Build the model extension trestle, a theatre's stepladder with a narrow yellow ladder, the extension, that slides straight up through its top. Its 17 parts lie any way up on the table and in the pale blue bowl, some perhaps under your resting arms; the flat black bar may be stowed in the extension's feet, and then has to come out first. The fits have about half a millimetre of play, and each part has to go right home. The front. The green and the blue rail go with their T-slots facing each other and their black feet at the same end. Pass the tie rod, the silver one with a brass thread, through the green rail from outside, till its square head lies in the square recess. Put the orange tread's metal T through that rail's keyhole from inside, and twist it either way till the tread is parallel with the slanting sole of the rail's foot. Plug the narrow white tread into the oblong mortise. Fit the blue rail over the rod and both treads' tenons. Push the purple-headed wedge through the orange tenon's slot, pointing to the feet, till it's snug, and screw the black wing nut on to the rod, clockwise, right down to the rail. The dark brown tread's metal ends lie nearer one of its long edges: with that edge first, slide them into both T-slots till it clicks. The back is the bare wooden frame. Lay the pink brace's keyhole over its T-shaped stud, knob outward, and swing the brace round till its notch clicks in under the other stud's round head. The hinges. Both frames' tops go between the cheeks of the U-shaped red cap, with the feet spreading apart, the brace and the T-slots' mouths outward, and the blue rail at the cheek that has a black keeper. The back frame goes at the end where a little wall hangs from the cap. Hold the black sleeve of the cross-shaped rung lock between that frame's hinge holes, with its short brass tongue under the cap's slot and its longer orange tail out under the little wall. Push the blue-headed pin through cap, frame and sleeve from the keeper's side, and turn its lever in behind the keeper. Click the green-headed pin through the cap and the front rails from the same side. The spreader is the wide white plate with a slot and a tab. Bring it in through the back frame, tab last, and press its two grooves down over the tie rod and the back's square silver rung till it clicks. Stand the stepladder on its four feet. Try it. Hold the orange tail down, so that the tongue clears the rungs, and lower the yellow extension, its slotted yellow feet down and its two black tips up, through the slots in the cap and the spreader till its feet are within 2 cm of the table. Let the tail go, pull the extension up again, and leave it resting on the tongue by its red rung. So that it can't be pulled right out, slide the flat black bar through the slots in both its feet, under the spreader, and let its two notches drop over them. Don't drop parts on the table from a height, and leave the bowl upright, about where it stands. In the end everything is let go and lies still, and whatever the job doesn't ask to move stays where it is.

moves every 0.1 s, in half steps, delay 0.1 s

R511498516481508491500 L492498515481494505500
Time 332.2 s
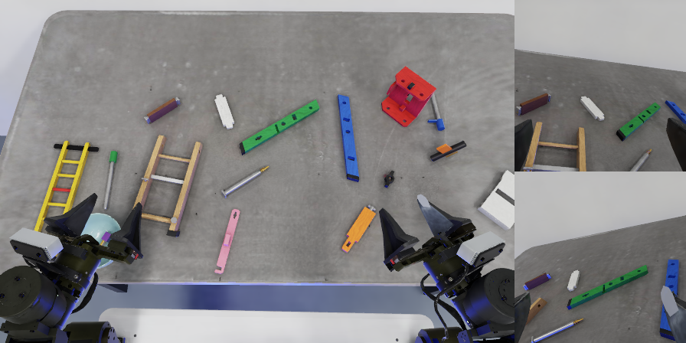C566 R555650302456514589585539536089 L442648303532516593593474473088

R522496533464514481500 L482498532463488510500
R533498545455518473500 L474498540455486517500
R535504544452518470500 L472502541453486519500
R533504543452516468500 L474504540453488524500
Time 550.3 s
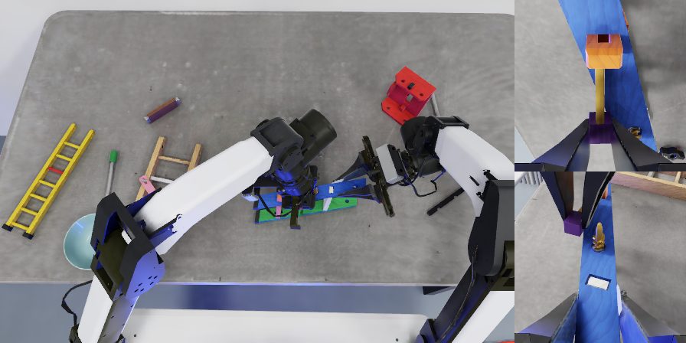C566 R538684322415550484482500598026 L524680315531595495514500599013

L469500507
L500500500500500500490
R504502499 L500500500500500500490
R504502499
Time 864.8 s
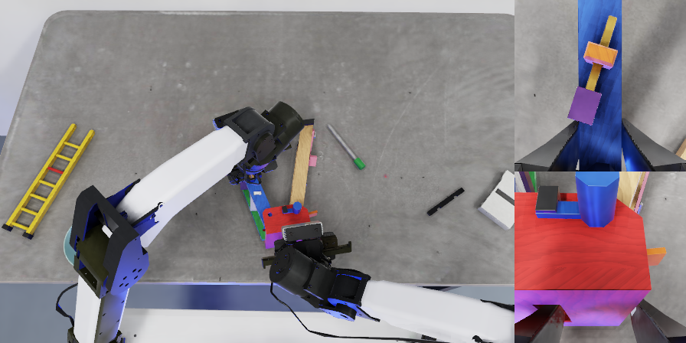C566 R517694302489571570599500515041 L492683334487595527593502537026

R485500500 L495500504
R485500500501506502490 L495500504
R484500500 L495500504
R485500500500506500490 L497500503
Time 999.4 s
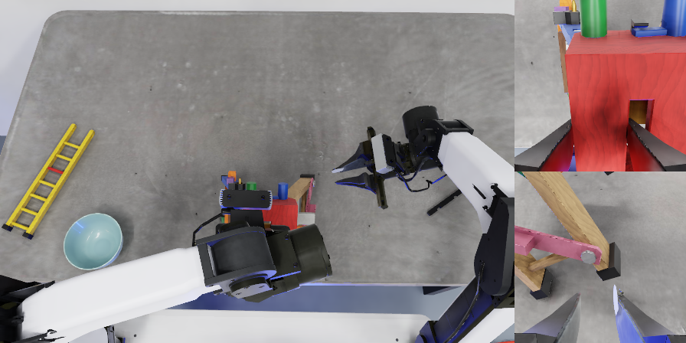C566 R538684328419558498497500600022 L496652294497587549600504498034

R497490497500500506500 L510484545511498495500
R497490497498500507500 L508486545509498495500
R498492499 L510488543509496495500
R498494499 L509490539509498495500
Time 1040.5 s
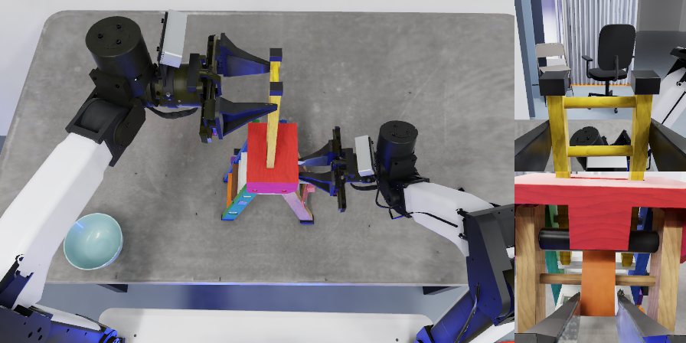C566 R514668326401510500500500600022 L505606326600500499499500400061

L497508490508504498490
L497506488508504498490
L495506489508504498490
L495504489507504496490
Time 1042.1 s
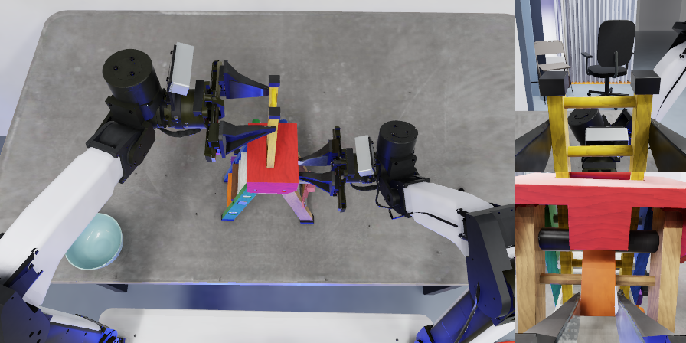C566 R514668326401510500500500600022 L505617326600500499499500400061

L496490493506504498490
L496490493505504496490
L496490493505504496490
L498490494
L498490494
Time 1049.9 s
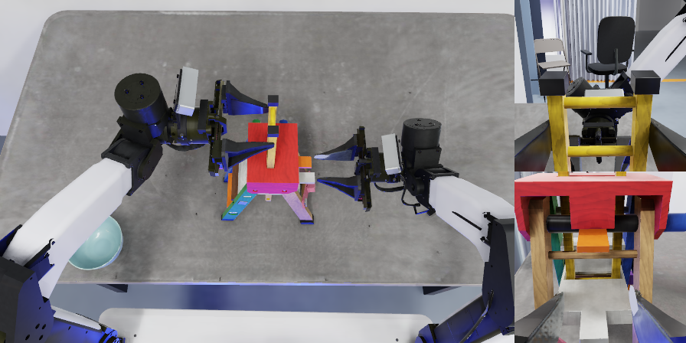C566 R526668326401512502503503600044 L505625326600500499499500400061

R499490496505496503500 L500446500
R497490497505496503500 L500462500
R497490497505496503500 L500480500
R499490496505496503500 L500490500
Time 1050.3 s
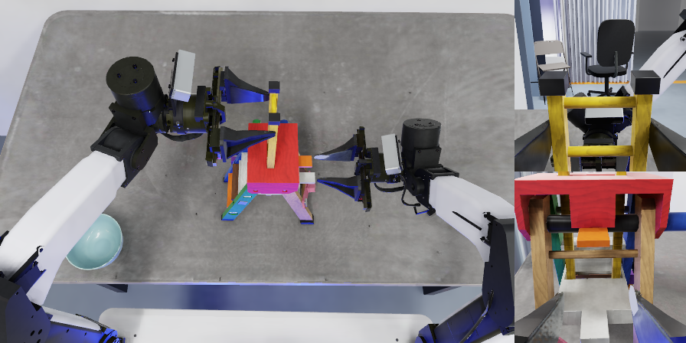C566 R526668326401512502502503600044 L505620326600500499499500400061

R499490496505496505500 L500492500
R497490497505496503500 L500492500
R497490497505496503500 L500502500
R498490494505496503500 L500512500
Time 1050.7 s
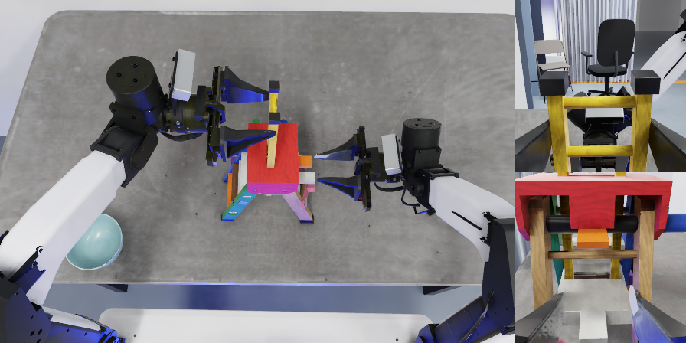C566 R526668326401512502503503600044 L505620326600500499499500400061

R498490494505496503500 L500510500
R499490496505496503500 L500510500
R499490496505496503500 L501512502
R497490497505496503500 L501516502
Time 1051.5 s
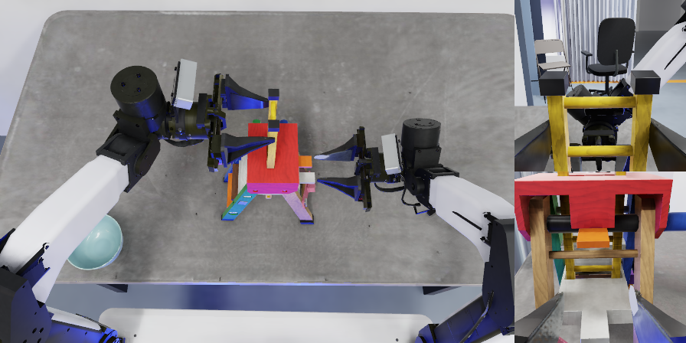C566 R526668326401512502502503600044 L505625326600500499499500400061

R497490497507496504500 L499510502
R498490494505496503500 L501506502
R498490494503496503500
R498490494503496503500
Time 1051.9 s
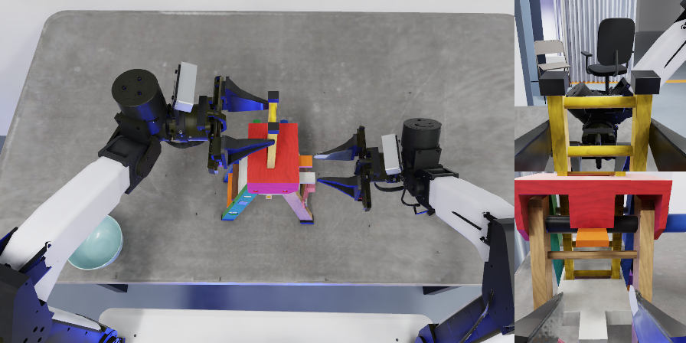C566 R526668326401512502503503600044 L505626326600499499499501400061

R499490496505496503500
R498492494505496503500
R498490494505496503500
R499490496505496503500
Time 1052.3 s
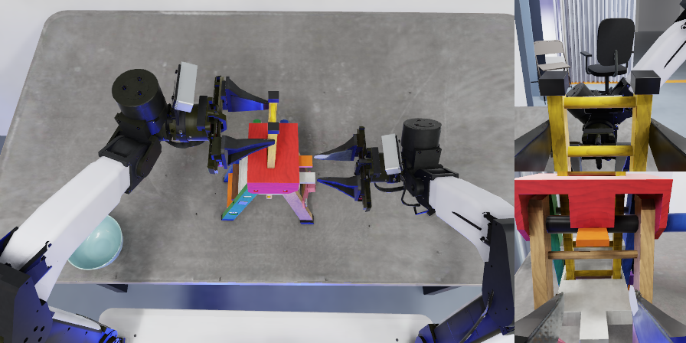C566 R526668326401512502503503600044 L505626326600499499499501400061

R499490496505496503500
R499490496505496503500
R499490496505496503500
R499490496505496503500
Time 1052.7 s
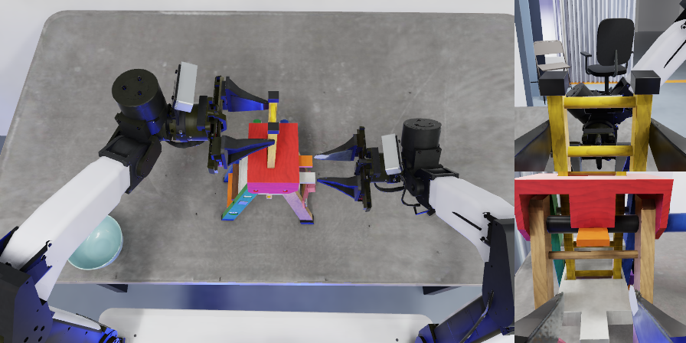C566 R526668326401512502503503600044 L505626326600499498498501400061

R497490497505496503500
R499490496505496503500
R499490496505496503500
R497490497505496503500
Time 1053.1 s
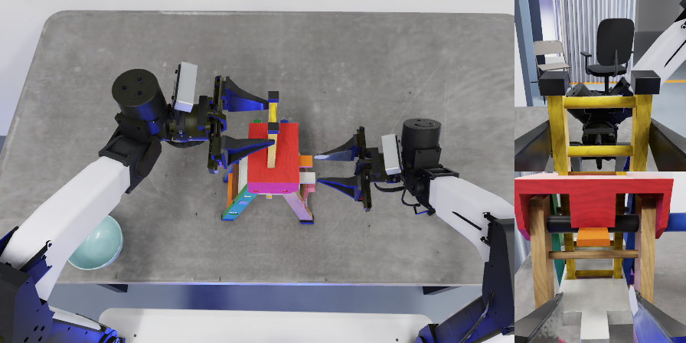C566 R526668326401512502503503600044 L505626326600499498498501400061

R497490497505496503500
R497490497507496504500
R499490496507496504500
R499490496505496503500
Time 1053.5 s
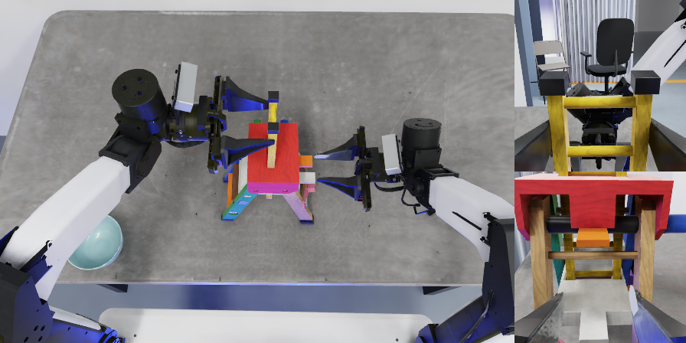C566 R526668326401512502503502600044 L505626326600499498498501400061

R498490494
R498490494503496503500
R499490496505496503500
R499490496505496503500
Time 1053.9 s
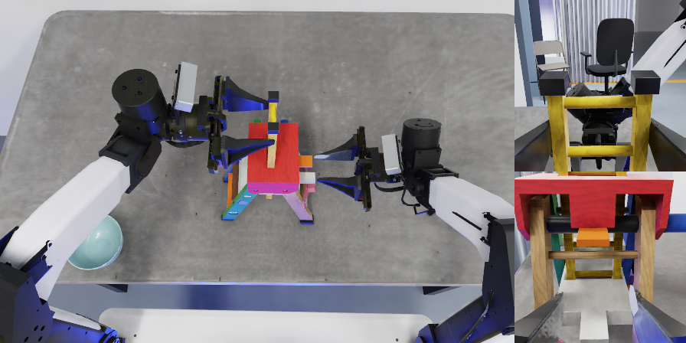C566 R526668326401512502503503600044 L505626326600499498498501400061

R499490496505496503500
R499490496505496503500
R497490497505496503500
R521502517516510491500 L500498500
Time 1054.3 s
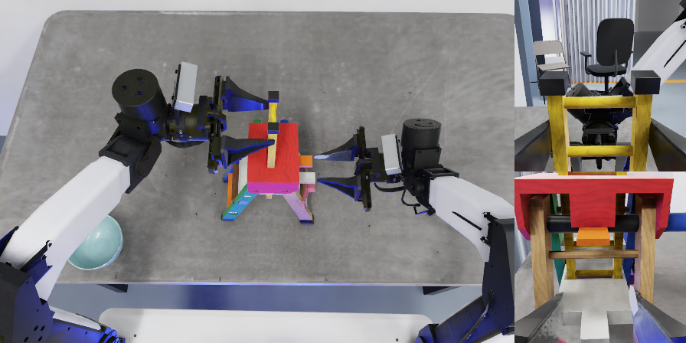C566 R526668326401513503504502600044 L505626326600499498498501400061

R546514537530524479500 L500496500
R567524546535530468500 L500496500500500500517
R570530543535528461500 L500498500500500500517
R577532537533522455496 L481496499500500500515
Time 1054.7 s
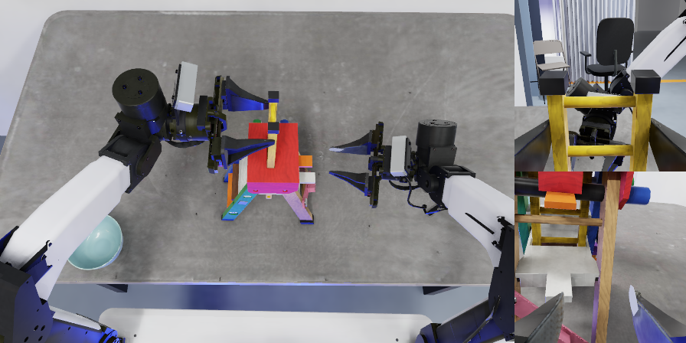C566 R537673334407528523520485597044 L505627326600500498498499400074

R580534534530518452500 L464486498
R584534526527512449493 L453480496
R585534522522508446495 L454480492
R590530517517500443494 L471484492
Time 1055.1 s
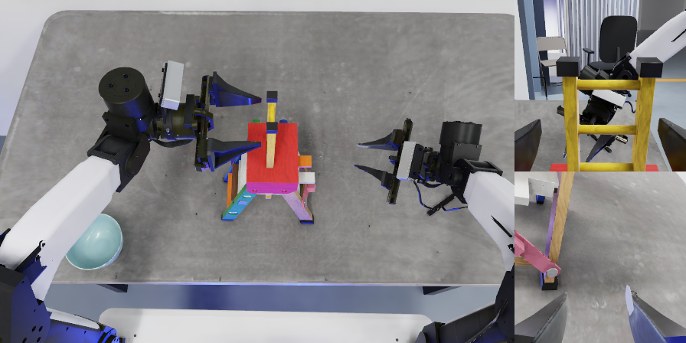C566 R556681340427555540521462590036 L497627327600500500500499400076

R592528512513496442500 L487486491
R594528503507490442500 L498486492
R593528497503486443500 L498486492
R593522491497482445500 L498486492
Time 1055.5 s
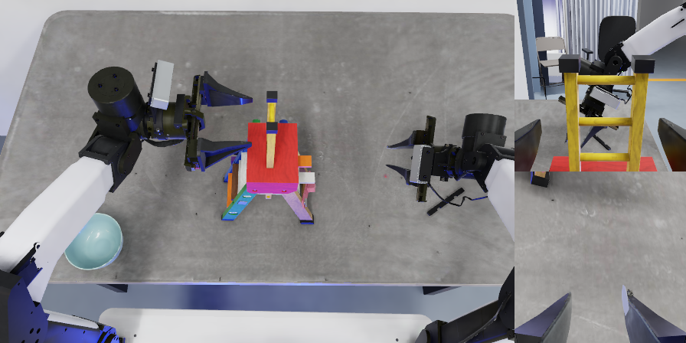C566 R573686342448575541504455589034 L496627327600500499499499400076

R594520486493478446500 L498486492
R592516481488472449500 L498486494
R591514477484470450500 L498486494
R590510471481466453500 L499488496
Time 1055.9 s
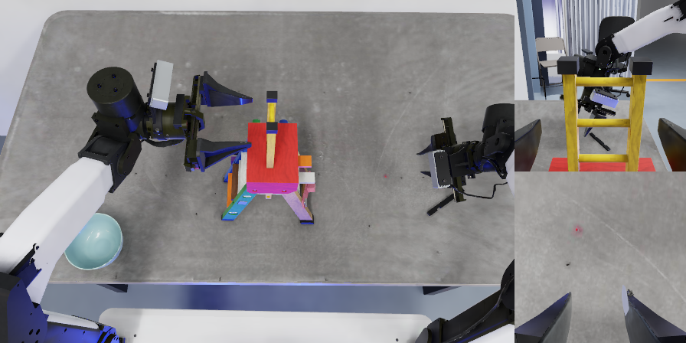C566 R592690339473592529478465591033 L496626327600500499499500400077

R587508470478464456500 L499490496
R587508468473462462500 L499490496
R584512466469462465500 L499490496
R565522472474468474500 L499490496
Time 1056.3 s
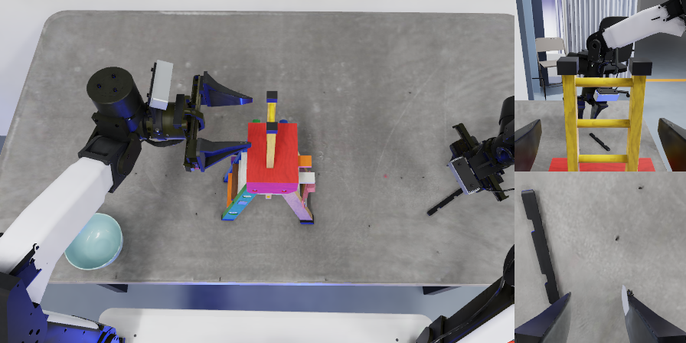C566 R610692334496599509454490588033 L496626327600500499499500400077

R544532479481474483500 L499490496
R519520493490484494500 L499492496
R504506501498492501500 L499494498
R495498505
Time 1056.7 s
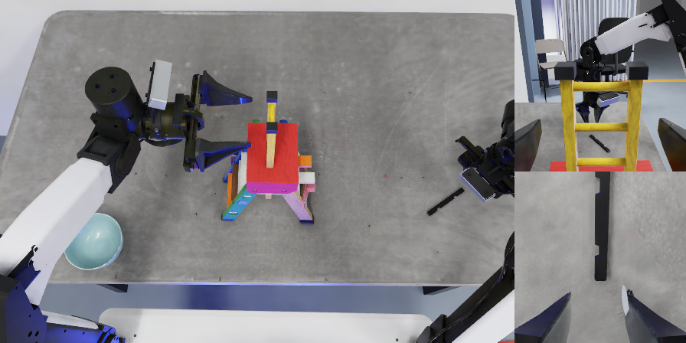C566 R616696331504600500445502583033 L496625326600499499499501400077

R495498504
R495498504
R493498504
R493498504
R493498504
R493498504
R493498504
R493498504
R495498504
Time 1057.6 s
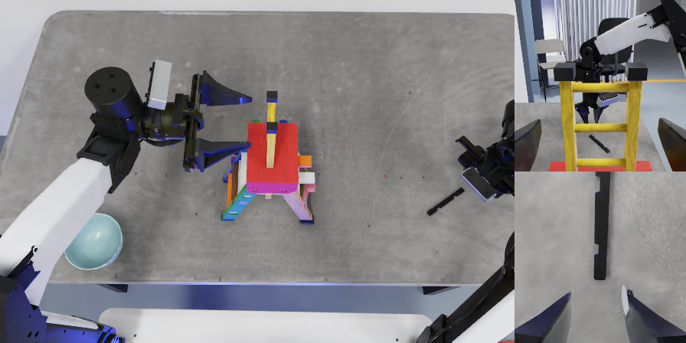C566 R616696332503600500444501583033 L496625326600499499499500400077

R496498501
hold
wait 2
R500518500
R500534500
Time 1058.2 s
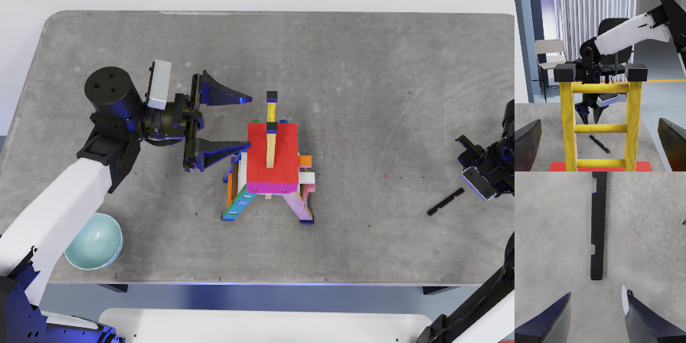C566 R615697332503600501444501583033 L496625326600499499499501400077

R500532500
R501528502498500501500
R501526502
R500526500
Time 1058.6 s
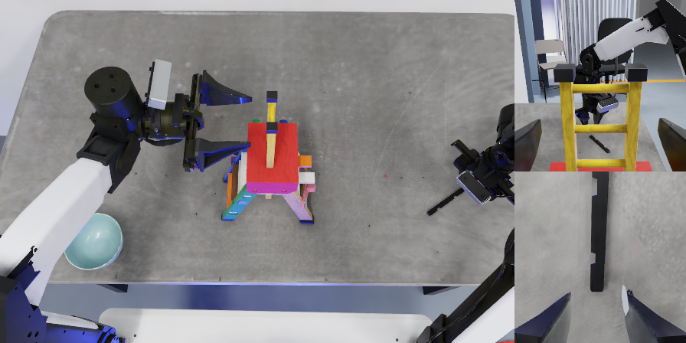C566 R615702332502600500444501583033 L496625326600499499499501400077

R500522500
R501516502
R501516502
R500518500
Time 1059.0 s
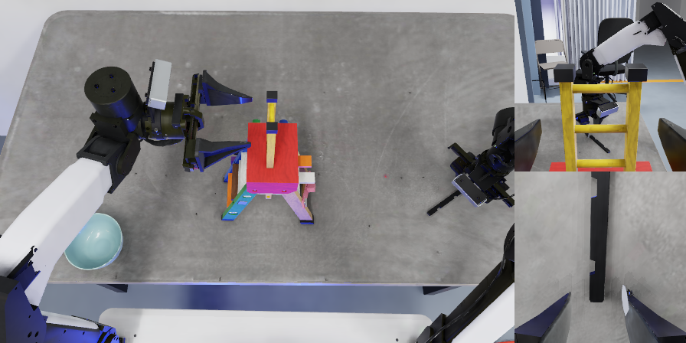C566 R615705332503600500444501583033 L496625326600499499499501400077

R499520498
R500516500
R500510500
R500506500
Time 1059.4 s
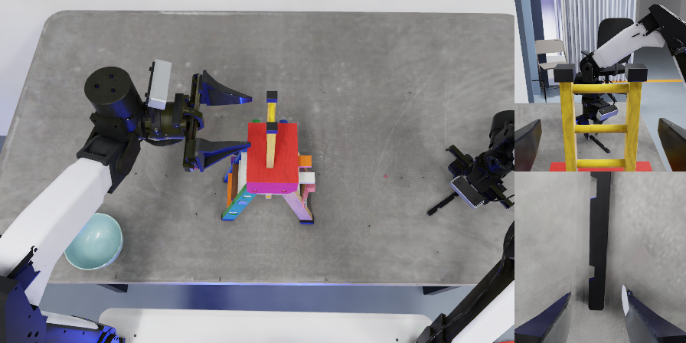C566 R615707332502600500443501582033 L496625326600499499499501400077

R499504498500500500467
R499504498500500500467
R500504500500500500481
R500502500500500500491
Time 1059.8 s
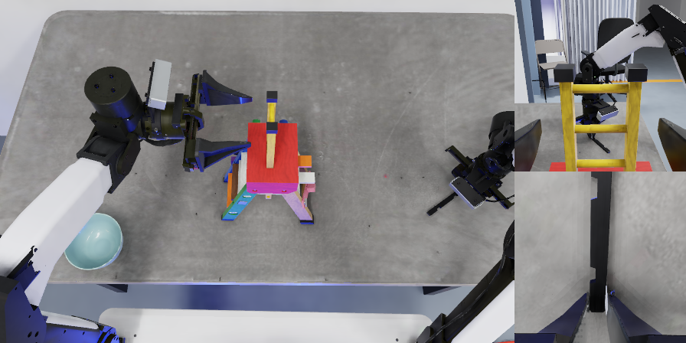C566 R615707332502600500443501582010 L496625326600499499499501400077

R500502500500500500491
R500502500500500500491
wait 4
R500480500 L500500500500500500460
R498456501 L500500500500500500460
R472432506505498505491 L500500500500500500460
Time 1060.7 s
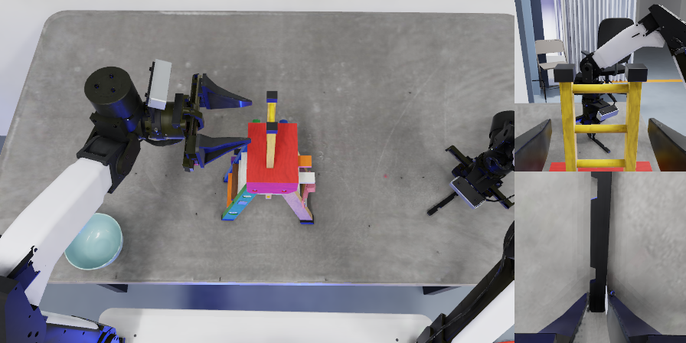C566 R615703332502600501443500582010 L496625326600499499499501400038

R448420508511496509491 L500500500500500500477
R420420510514494515491 L497494480485486504489
R408420511517494516491 L495490460471474506500
R399424509518494520491 L497490451459464509500
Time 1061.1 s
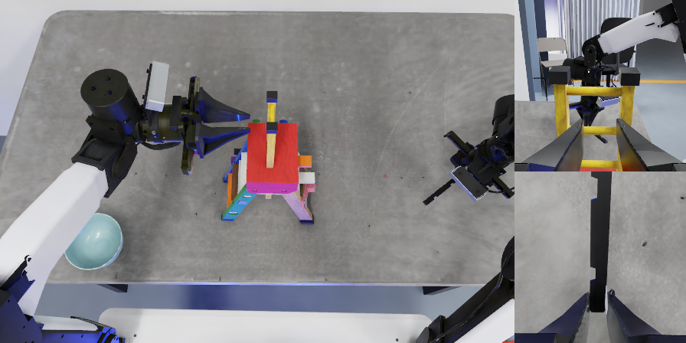C566 R600688335494599512439487578010 L495622320600501507508492401021

R398428507517492522491 L498498457453462509500
R397430504515492523491 L500504463451460510500
R397428502515492523491 L503504466451460510500
R396426500515492525491 L508506469451458511500
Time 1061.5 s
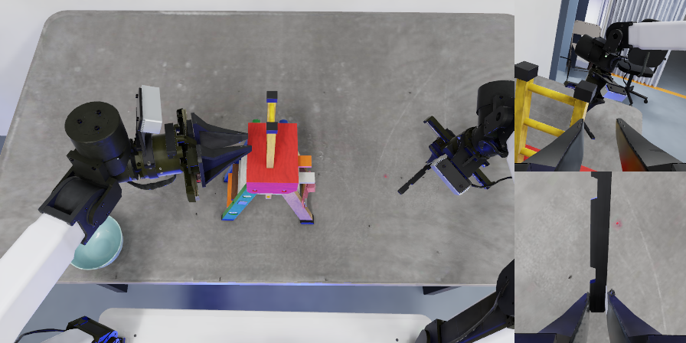C566 R581674336480596521436470571010 L496619311595512528531466411021

R396424498516490527491 L508504471451458511500
R397424495514488527491 L509498473453458511500
R396422493512488528491 L512500476453458511500
R399420489509488526491 L517502479453458511500
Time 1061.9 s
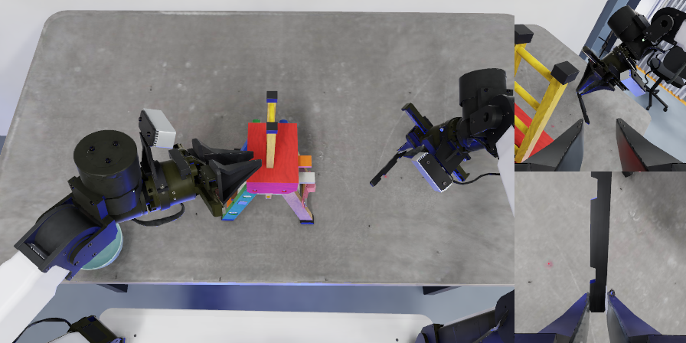C566 R561661335462589527435454561010 L500617304585528544552447433021

R400420484507488527491 L517502481455456510500
R402418482506486528491 L520504484455456510500
R403416481504486530491 L521504486455456510500
R406414476502486529491 L524506489457460510500
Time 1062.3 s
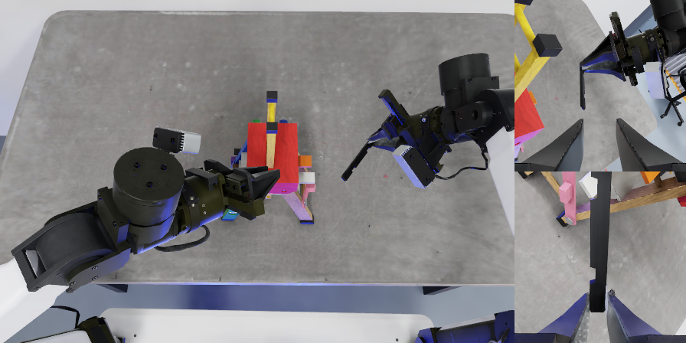C566 R545648333448581526437442553010 L505616300573544552567437460021

R408414474502484529491 L522506490461462511500
R413418470499484527491 L509508495477476508500
R419422469497484526491 L496510501489486505500
R436436472497488519491 L493506504499494502500
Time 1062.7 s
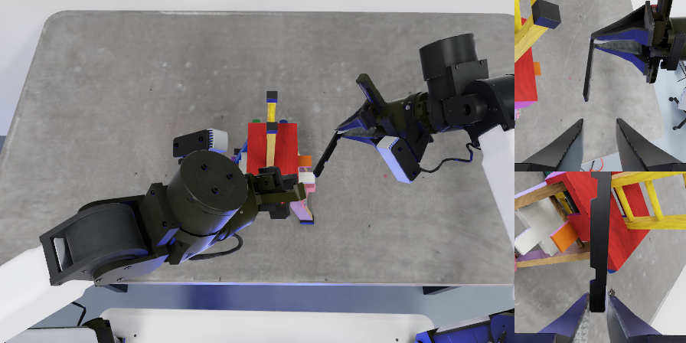C566 R528633328433571521442432544010 L509616299563556554574435482021

R451450474496490516491 L497502505
R475474486496496509491 L499502504
R492488494 L499502502
R499496498 L499502502
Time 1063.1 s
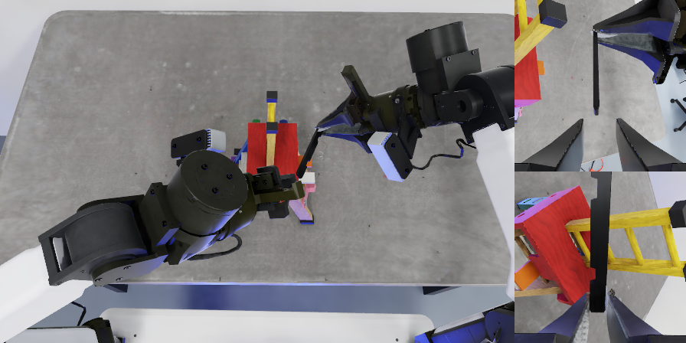C566 R522627325428567516444429542010 L509616299563556554574435483021

R499494498 L497502505
R499494498 L497502505
R499494498 L497502505
R500494500 L499504502
R499494498 L499502502
R499494498 L499502502
R500494500 L499502502
R500494500 L499502504
R499494498 L497502505
R499494498 L499502502
R500494500 L499502502
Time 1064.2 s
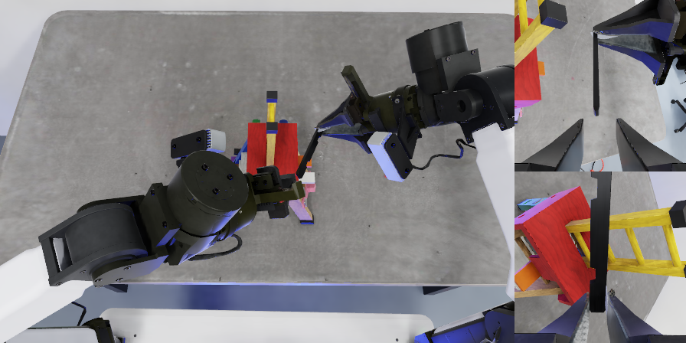C566 R522627325428567516444429542010 L508616299562556555574435483021

R500494500 L499502502
R499494498 L499502502
R499494498 L499502502
R500494500 L499502502
R500494500
R499494498
R499494498
R500494500
R500494500
R499494498
R499494498
R500494500 L510510507
R500494500 L518518514500496500500
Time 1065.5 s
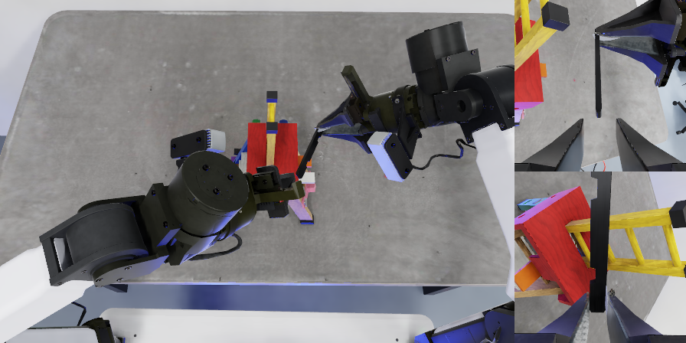C566 R522627325428567516444429542010 L509617299562556555574435483021

R499494498 L518518514
R499494498 L514514513
R500494500 L513510511
R500494500 L513510511
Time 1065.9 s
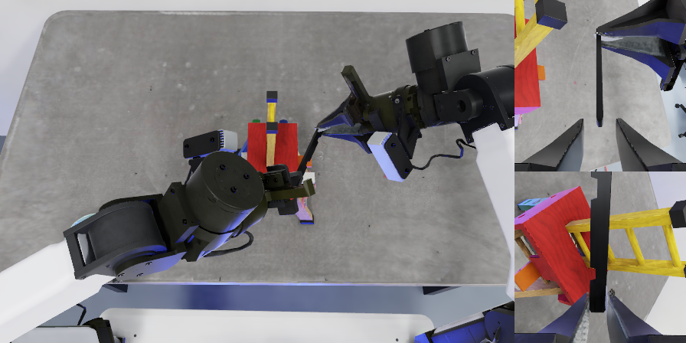C566 R522627325428567516444429542010 L512620302561556556575436484021

R499494498 L511510511
R499494498 L508508508
R500494500 L510508507
R500494500 L512508507
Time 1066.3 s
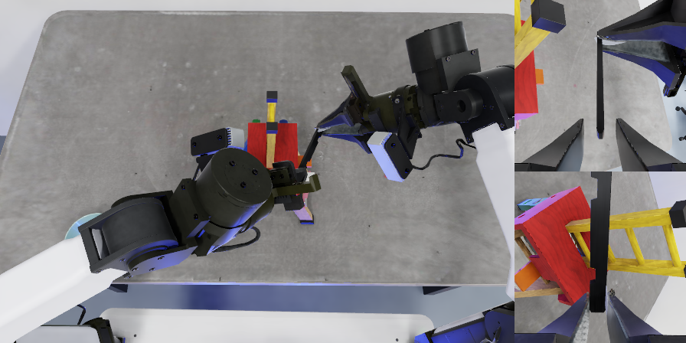C566 R522627325428567516444429542010 L513621303560556557575436484021

R499494498 L510510507
R499494498 L507506502
R500494500 L504502501
R500494500 L502502499499500498479
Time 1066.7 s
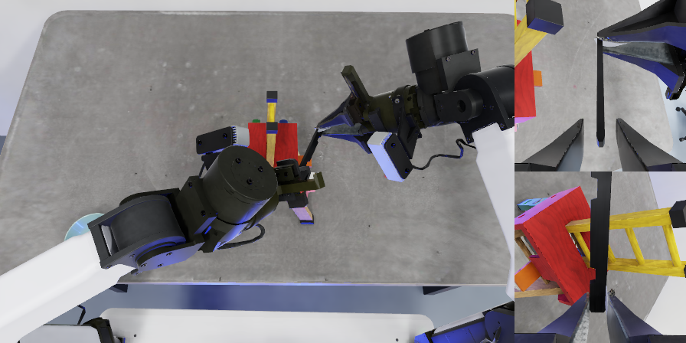C566 R522627325428567516444429542010 L514622304560556557575436484015

R499494498 L502502499498500499479
R499494498 L502500499498500499491
R500494500
R500494500
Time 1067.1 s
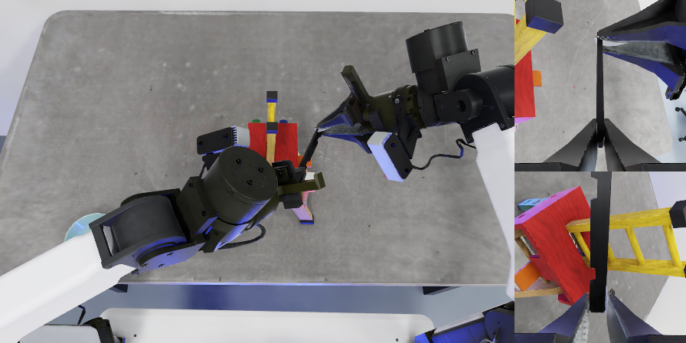C566 R522627325428567516444429542010 L514622304560556557575435484004

R499494498
R499494498
R500494500
R500494500
R500494500
R500494500
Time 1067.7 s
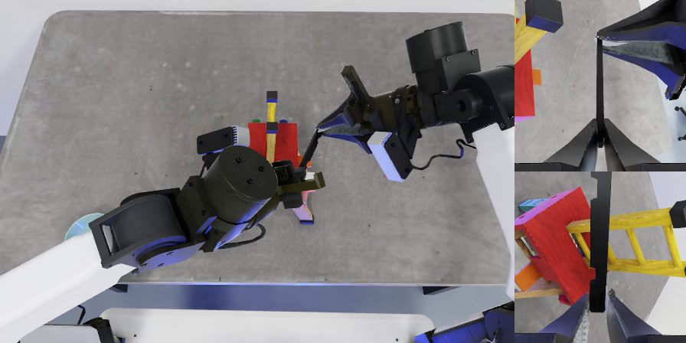C566 R522627325428567516444429543010 L515622304561556556574435485004

R498494501
R498494501
R500494500
R498494501
R498494501
R498494501
R500494500
R500494500
R498494501
R498494501
R500494500
R500494500
R498494501
R498494501
R500494500
R500494500
R498494501
R498494501
R500494500
R500494500
R498494501501502502516
R498492501501502502516
R500492500501502502513
R500494500
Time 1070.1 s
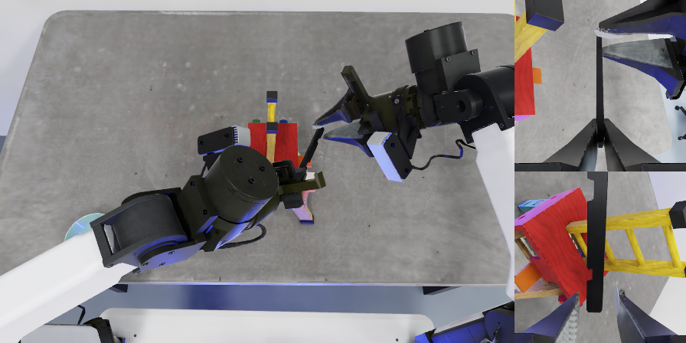C566 R522627325427567516444429543025 L515623304560557556575435485004

R500494500
R500494500
R500494500
R518476497
R535458492
R550462486 L492504479504498505496
